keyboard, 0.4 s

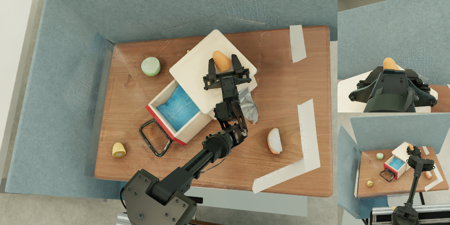R -124 662 299, -17 1 99, 98 13 17, 36. Camera 784, -34 90 27, 94 35 0

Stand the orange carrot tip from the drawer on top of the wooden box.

> z13
